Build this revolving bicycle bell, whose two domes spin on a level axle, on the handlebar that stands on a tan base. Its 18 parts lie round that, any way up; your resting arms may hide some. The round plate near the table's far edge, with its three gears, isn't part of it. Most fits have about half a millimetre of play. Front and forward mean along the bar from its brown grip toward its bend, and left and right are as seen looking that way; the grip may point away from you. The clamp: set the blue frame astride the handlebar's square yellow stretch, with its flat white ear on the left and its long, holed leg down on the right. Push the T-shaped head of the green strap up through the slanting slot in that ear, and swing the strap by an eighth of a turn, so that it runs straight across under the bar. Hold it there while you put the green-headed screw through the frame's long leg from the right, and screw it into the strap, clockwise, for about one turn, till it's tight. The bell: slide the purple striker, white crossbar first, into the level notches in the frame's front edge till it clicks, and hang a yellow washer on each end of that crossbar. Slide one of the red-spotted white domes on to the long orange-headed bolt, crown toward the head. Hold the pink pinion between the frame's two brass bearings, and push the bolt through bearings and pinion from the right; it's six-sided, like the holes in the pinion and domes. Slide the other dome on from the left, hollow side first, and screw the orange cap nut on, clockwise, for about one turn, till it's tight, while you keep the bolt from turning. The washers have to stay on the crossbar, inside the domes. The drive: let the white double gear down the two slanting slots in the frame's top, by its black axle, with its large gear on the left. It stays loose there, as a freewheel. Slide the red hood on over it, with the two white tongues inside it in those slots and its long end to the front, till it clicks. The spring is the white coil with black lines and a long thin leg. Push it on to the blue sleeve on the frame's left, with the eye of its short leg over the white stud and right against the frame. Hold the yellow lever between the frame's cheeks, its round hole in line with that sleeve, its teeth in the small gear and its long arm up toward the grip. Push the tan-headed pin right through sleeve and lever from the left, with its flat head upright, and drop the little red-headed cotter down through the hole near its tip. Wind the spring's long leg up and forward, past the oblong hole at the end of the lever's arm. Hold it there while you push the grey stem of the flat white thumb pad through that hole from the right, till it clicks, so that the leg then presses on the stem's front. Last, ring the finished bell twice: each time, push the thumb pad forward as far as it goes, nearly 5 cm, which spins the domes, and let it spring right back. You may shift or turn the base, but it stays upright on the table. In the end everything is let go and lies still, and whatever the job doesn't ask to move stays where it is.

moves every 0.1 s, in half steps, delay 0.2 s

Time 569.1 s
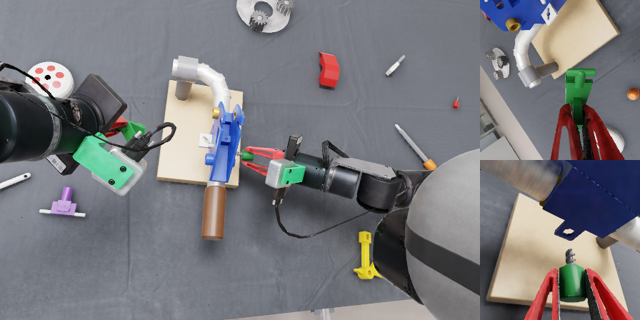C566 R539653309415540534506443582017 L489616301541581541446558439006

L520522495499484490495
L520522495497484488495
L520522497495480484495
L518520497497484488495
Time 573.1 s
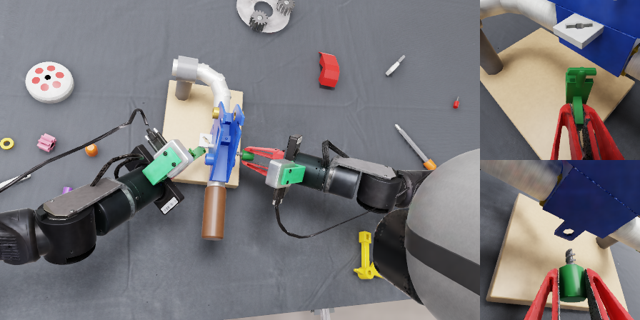C566 R539653309415540534506443582017 L513651303563551559566506425006

L508500503
L506500502
L506498502500500498495
L508498503
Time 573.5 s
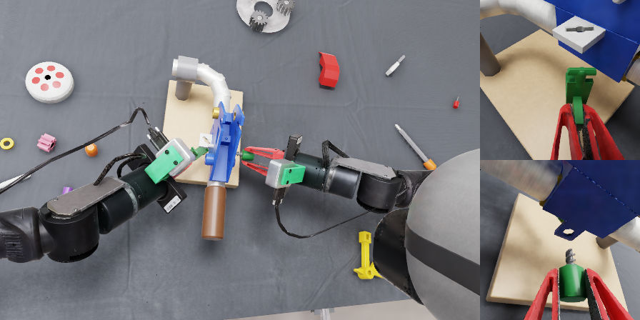C566 R539653309415540534506443582017 L514651304563550559566505425006

L508498503500500498495
L506500502
L506500504500500498495
L506500504500500496495
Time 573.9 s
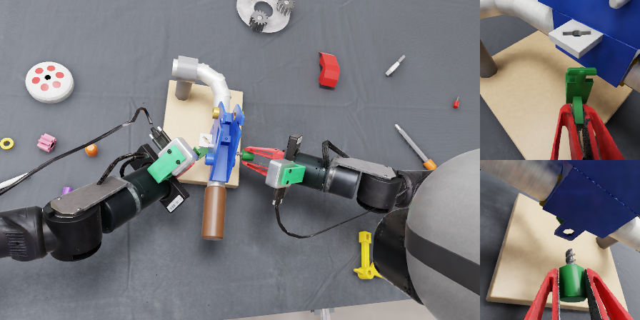C566 R539653309415540534506443582017 L515651304564550559566503425006

L506498504
L506500502500500498495
L506498502
L504498500
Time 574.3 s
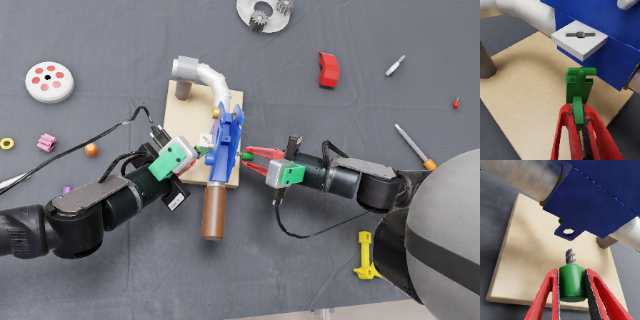C566 R539653309415540534506443582017 L516652305564549559567501426006

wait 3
L502498504
L504498506
L504498506
L504496506
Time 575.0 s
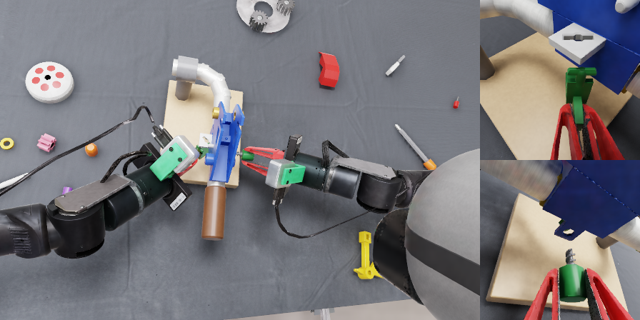C566 R539653309415540534506443582017 L517652305565549559567501425006

L503496508
L503496508
L502496506
L502496506
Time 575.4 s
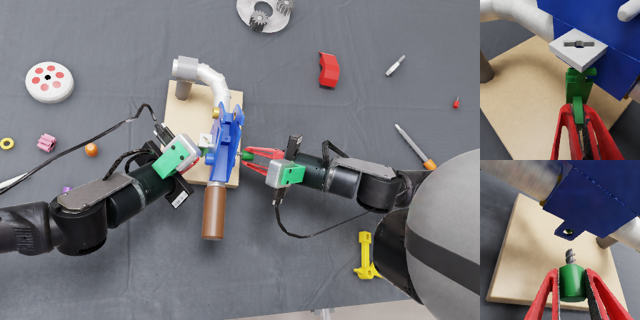C566 R539653309415540534506443582017 L517651306565548559566501425006

L504498506
L506498504
L504498504498498498495
L504496506
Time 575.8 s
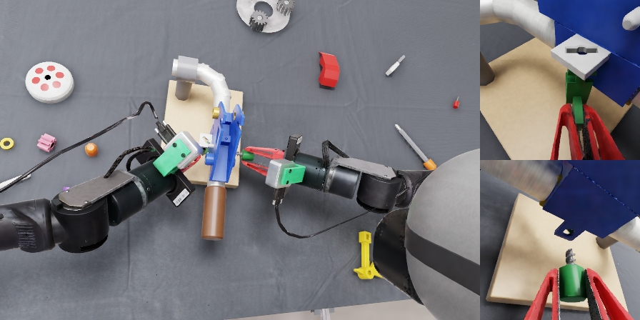C566 R539653309415540534506443582017 L518651306565548559566501425006

L504496506
L504496506
L502498504
L500498504
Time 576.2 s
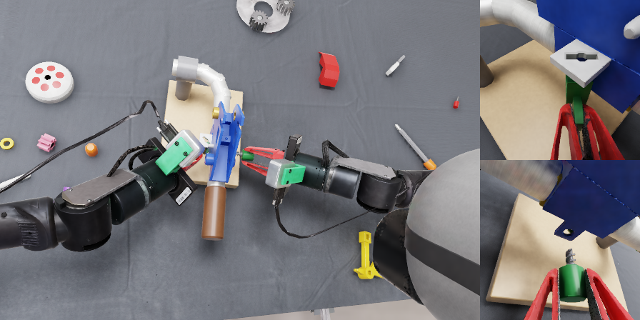C566 R539653309415540534506443582017 L519651307565548559567501426006

hold
hold
hold
hold
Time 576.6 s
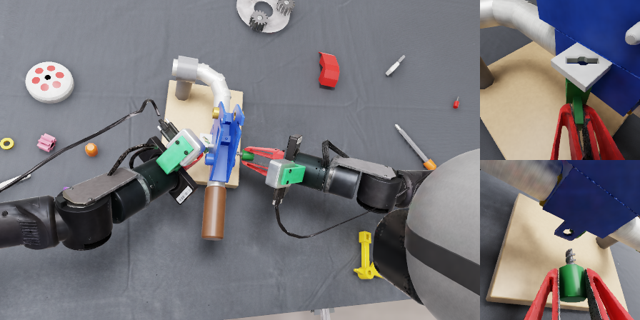C566 R539653309415540534506443582017 L519650307565548559567501426006

hold
L500496498504502504495
L498494496506504506495
L500488496
L500484496
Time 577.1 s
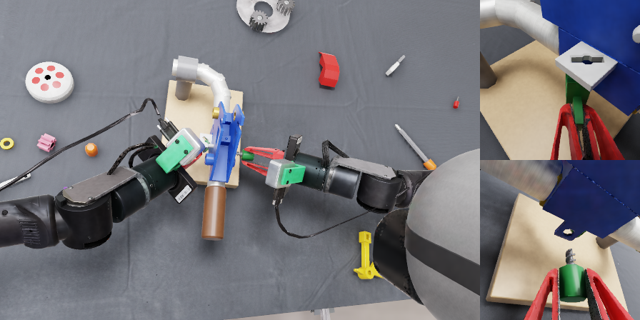C566 R539653309415540534506443582017 L518651307564549559566503425006

L500484498
L500480498
L500482500
L498486500
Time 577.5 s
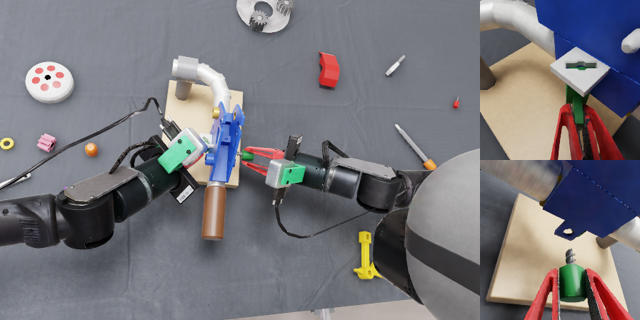C566 R539653309415540534506443582017 L519650307564550559567503426006

L498494498
L500496498
L500496498
L500496498
L500496498
L500496498
L500496498
L500496498
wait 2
L498498500500510500495
L498500502498520500495
L498502502494522500495
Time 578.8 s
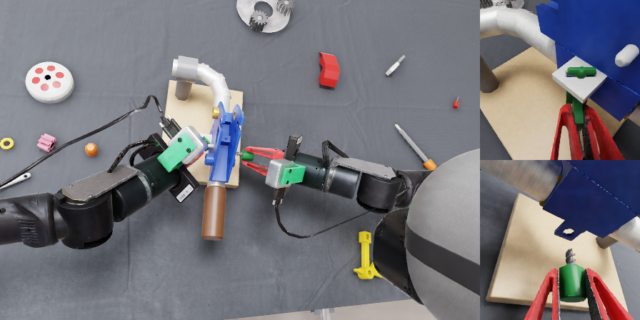C566 R539653309415540534506443582017 L518648307565549558564505423006

L498502502494512498495
L502502502494518498495
L502502504496530500495
L504500504494518496495
